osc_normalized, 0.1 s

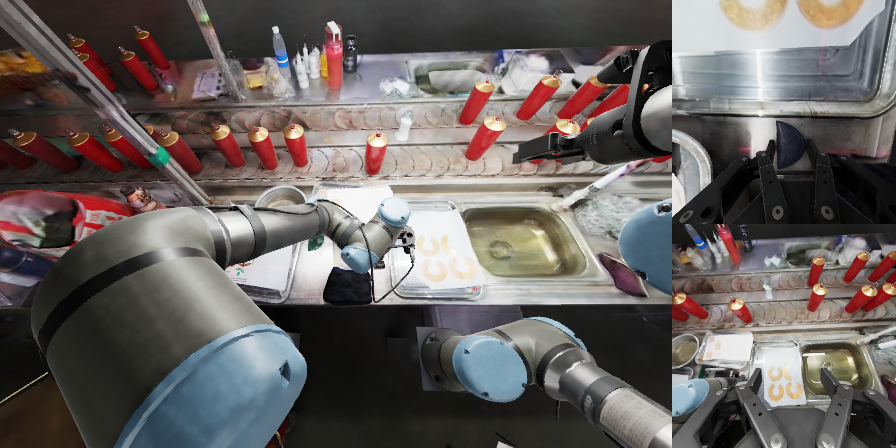R 368 -370 429, 49 0 -87, 0 -100 0, 87. L 300 -105 8, -5 1 -100, -100 -5 5, 52. Camera 48 2 766, 45 4 -89, 4 -100 -3

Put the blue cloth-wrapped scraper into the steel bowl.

[0.000, 0.000, 0.000, 0.000, 0.000, 0.000, -1.00, -0.003, 0.001, -0.005, 0.000, 0.000, 0.000, -0.10]
